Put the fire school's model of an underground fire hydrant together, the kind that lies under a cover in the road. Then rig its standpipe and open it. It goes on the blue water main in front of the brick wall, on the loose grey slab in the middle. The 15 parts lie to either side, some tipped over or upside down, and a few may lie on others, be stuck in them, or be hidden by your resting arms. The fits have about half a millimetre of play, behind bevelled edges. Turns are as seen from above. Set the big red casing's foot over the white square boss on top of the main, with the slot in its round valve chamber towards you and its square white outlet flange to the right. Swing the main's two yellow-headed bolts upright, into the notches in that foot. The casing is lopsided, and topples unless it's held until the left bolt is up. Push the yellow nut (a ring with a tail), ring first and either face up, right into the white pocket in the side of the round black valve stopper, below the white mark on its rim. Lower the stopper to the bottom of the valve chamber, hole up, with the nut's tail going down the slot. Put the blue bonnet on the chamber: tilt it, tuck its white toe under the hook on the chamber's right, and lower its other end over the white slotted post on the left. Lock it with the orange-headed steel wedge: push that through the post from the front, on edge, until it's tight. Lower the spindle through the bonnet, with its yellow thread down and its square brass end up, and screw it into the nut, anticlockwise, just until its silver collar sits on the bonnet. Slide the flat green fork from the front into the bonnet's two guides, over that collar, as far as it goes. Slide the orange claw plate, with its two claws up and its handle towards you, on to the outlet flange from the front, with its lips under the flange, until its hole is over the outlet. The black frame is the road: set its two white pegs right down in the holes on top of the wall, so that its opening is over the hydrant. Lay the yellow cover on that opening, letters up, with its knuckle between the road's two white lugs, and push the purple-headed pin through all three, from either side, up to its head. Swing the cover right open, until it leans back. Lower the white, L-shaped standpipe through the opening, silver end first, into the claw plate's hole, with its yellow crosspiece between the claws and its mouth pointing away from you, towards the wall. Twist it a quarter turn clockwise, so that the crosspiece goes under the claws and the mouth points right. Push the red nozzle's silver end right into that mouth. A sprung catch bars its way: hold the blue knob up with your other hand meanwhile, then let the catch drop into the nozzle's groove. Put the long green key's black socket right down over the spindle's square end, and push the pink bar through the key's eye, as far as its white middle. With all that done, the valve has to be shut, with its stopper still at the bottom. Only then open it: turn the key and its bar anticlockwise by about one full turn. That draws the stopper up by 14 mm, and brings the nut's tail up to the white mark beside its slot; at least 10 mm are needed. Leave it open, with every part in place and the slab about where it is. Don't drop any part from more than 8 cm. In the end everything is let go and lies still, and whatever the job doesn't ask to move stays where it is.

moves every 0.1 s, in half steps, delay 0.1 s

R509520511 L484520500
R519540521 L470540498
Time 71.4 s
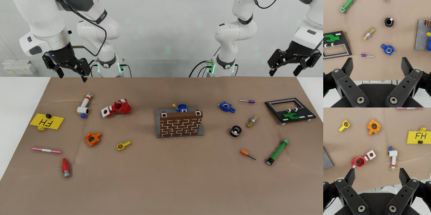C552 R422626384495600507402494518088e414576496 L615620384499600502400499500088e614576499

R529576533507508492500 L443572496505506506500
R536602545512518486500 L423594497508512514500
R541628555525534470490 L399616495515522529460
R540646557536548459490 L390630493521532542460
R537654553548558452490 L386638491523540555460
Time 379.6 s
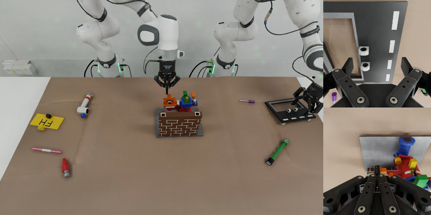C552 R511679415500593463600501502000e425574508 L685703403478595479516482403087e627580489

R502506499
R502508499
R502508499
R502506509
R502504519
R508508527
R513512536
R515518534
R515522532
R510516523
R507508512
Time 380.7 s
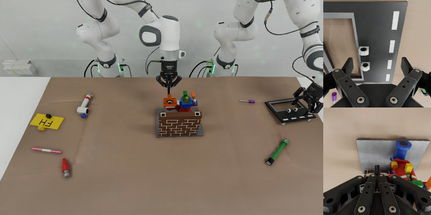C552 R514681417501594465600501504000e426575507 L685703403478595479516482403087e627580489

R502500503497506500500
R502494496497506500500
R501492492496506501500
R500490487496506501500
R498492484496506501500
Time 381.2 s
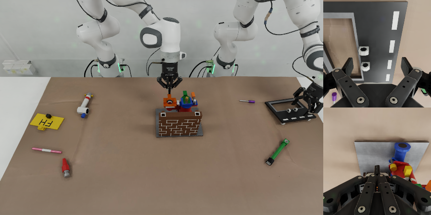C552 R515683417501594466600500504000e427575505 L685703403478595479516482403087e627580489

R498492484496504501500
R496492485496504501500
R497492487494504502500
R497490487494502502500
R496490488494502502500
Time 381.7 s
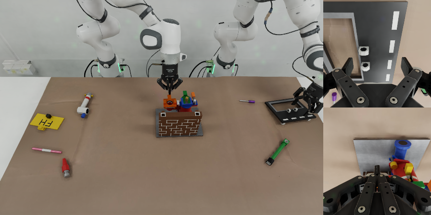C552 R515683414501594466600500503000e428575504 L685703403478595479516482403087e627580489

R496488488494502502500
R496488488494502502500
R496486488494502502500
R496486488494502502500
R494486489494502502500
R494486489494502502500
R495488491494502502500
R495488491494502502500
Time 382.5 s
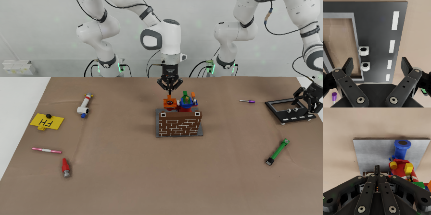C552 R515683414501594466600500503000e428576503 L685703403478595479516482403087e627580489

R496490498 L496508498
R497492505497502500500 L495516497
R496494511 L493524495
R496496518502502499500 L495528497
R496490531 L496528495
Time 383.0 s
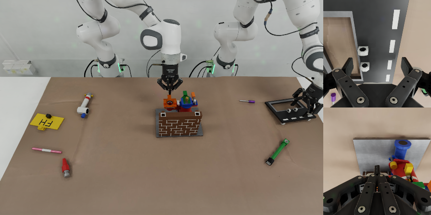C552 R515683414501594466600500503000e428576504 L685705402478595478516482403087e627580488

R496484547 L498526497
R496478559 L498518497
R493474572 L499510498
R488472581
R480472585
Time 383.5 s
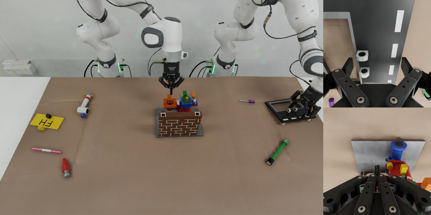C552 R517682417502594466600499504000e428575505 L684708402478595479516482403087e627581485

R476480573
R475486558
R475494545
R477498539503506500500
R480500536503506500500
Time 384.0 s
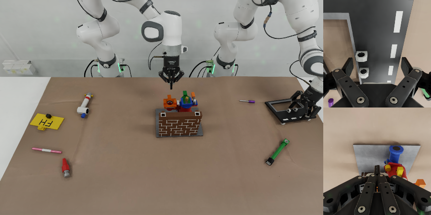C552 R517679422502594465600500505000e425574510 L684708401478595479516482403087e627581485

R480500536503506500500
R484496531
R487494523
R493494513
R497498505
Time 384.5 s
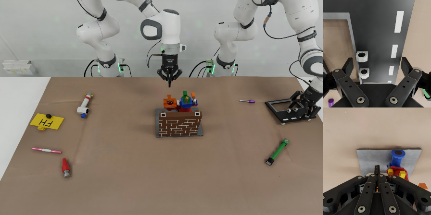C552 R514679427501594466600500502000e424574513 L684709402478595479516482403087e627581485

hold
R505504496
R506504495
R506502495
R506504495
R506504495
R506502495
R506502495
R506502495
R506502495
R506500495
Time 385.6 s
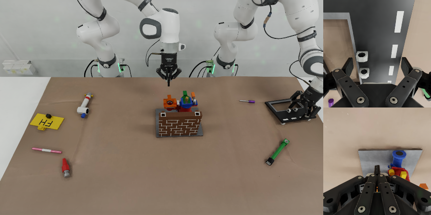C552 R514678428501594466600500502000e423573515 L684709402478595479516482403087e627581485

R506500495
R503498495
hold
hold
hold
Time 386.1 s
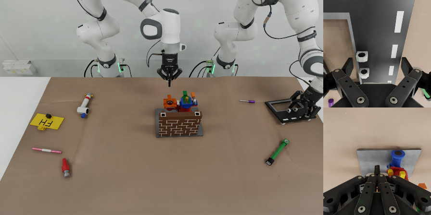C552 R515678427501594466600500502000e424573514 L684709402478595479516482403087e627581485

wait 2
L498508497498502501500
L494516492
L494522492
L498524494
L502528496
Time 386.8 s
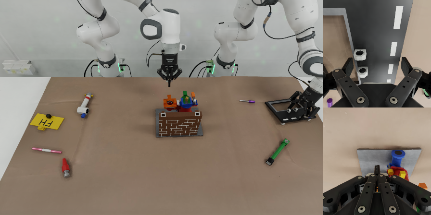C552 R515678427501594466600500502000e424573514 L682709401477595477516480403087e627581485

L506528498
L509526498
L512524498
L513522497
L513522497
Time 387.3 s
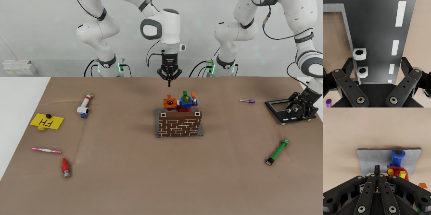C552 R515678427501594466600500502000e424573514 L681710401477594477516480403087e627582484

L512520496
L511514494
L508506494502500499460
L505500493502500499460
L503496495500500500460
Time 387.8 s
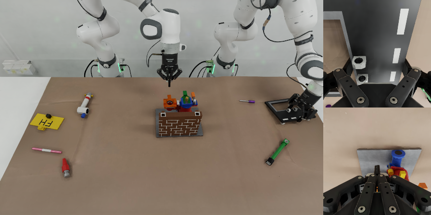C552 R515678427501594466600500502000e424573514 L683713400478595478516481403083e627583481

L500496500500500500460
L500496500500500500460
L500496500500500500460
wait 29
R475504497 L497472500
R449508494 L497448500
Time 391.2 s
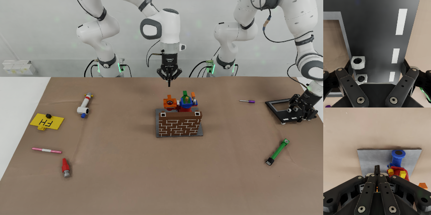C552 R514678427501594466600500502000e423573514 L683713400478595479515482403081e627583482

R412512488501514494500 L488410497
R386514488500528487500 L475382494
R358516488501552479500 L430374489497500502490
R340516489502570470500 L390374487497502502490
R333516489501588466500 L352392484498502504490
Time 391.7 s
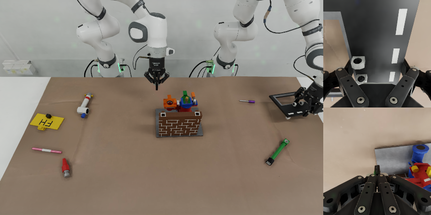C552 R495682423499594467599497487000e418573520 L681697399479596481515484402081e626578493

R336516489500596462500 L331410486498504504490
R346516492500602462540 L319428488501504504490
R354516490499604460540 L319436490
R363516488499606460540 L322442491502504503490
R369514486499608460534 L322444491502506503490
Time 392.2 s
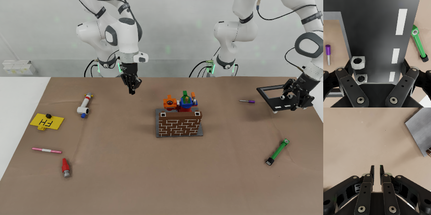C552 R463685420499595468571479433021e412573532 L652679395478596483514486402081e625574510

R374514485500608462522 L323448489504506502490
R377512483499608463509 L325450488504506502490
R380512483499608463500 L325450488504506502490
R380512480497608464500 L326450487504506502490
R380512480497608464500 L328448483506506501490
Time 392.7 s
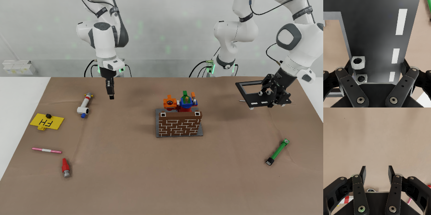C552 R437689417498595470507470405048e412574537 L619669393476596487511489401081e622574517

R379512479498608466500 L329448480506506501490
R376512478498608466500 L326450477507506502490
R373514475497610467500 L324454474507506502490
R371518472497610467500 L323460469507506502490
R367524470497610467500 L318468463510506503490
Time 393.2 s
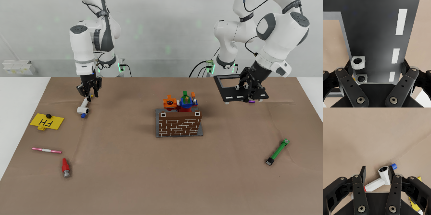C552 R412691414497595470441474424048e415574537 L588657392476597490508492401081e619574516

R360530465498610466500 L314474458510506503490
R351532460498610466500 L310478457511506504490
R342532452500606467500 L306482455511506504490
R334532445499602470500 L302486456511506507490
R343534443499588473500 L298494458511506507490
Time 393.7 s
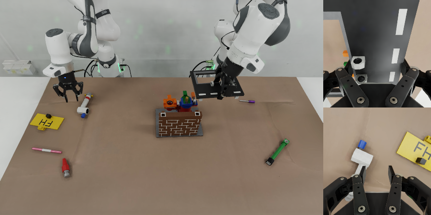C552 R384694413494595470403488480048e415573528 L558649389477597494505495400081e612574507

R354534445500574477500 L297502459511504507490
R379532448499552483500 L321532463511504507490
R397528451500536487500 L344558468508504507490
R421524455501522492500 L392580473507504505490
R434520458501514494500 L429590477505502506490
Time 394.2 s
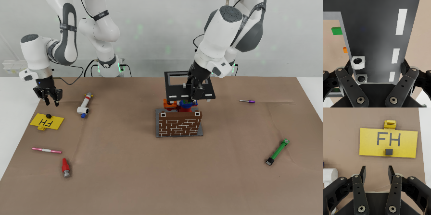C552 R359697409494596472401498516048e409573514 L529650385477597497503498400081e602578493

R457516465499508496500 L455584482503500508490
R472512471499504496500 L467574488502500506490
R483510475 L471554495503502508490
R487508477 L472538500502502509490
R490508477 L470526501502502509490
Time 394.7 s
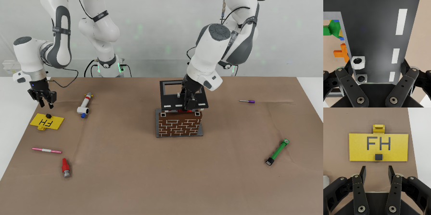C552 R354699407493596472402499519048e406573509 L526660383477597498504499400081e599581488

R490510477 L470524501502502509490
R489510480 L470524501502502509490
R493510485 L470524501502502509490
R495508491 L471522502502502509490
R499502496 L478516502502504506490
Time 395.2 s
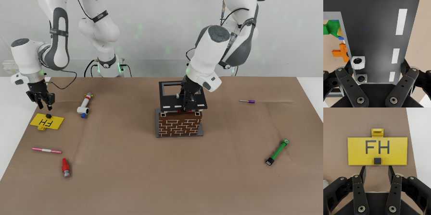C552 R352700405494596472402500520048e405574506 L524662383476597498504499400081e599581488

L487510500
R504494502 L494502499
R505494503 L499496498
R505494503 L500492497
R504494505 L500494497
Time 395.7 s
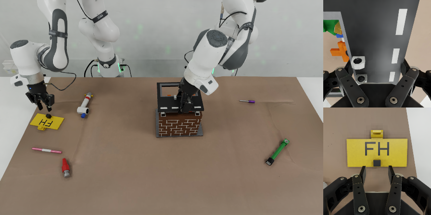C552 R352700404495596472402500520048e404574505 L522664383474597500503500400081e598582487

R504496505 L500494497
R504496505 L502494499
R504496505 L502496499
R504496505
R505496506
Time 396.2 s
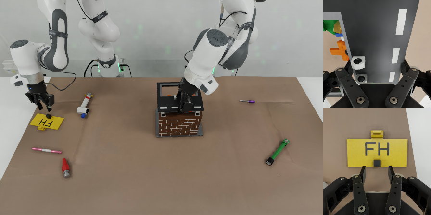C552 R352700404494596472402500520048e405574505 L522664383474596499502500400081e598582487

R505498506
R503500508
R502502506
R502502506
R501502504
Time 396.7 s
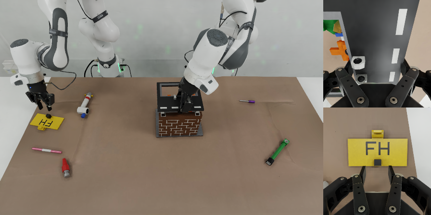C552 R352699404495596472402500520048e405574506 L522664383474596499502500400081e598582487

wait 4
L502502499
L502506499
L502510499
L502514499
L502516499
L502520499
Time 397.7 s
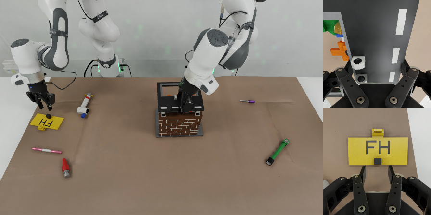C552 R353700405495596472402501520048e405574506 L522664383474597499502500400081e598582487

L500524500
L500526500
L500526500
L500526500
L499524498
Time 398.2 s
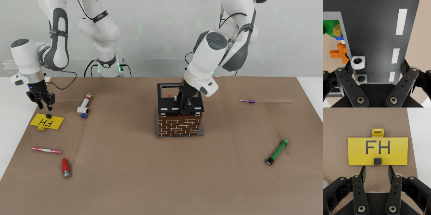C552 R353700405495596472402501520048e405574506 L522666383475597501502501400081e597582486

L499524498
L499520498
L499518498
L498516501
L498514501
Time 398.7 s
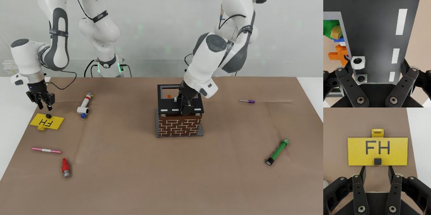C552 R353700405495596472402500520048e405574506 L522668383475597501502501400081e597582486

L498514501
L498514501
L498512501
L498506501
hold
L497496502
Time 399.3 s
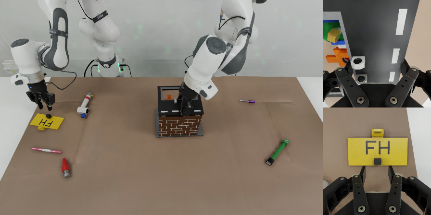C552 R353700405495596472402500520048e405574506 L523670382474597500502500400081e597582486

L497496502
L497496502
L500496503
L500496503
L500496503
L500496503
L500496503
L500496503
L500502503
L500508503
L500510503
L500516503
L500520503
L500520503
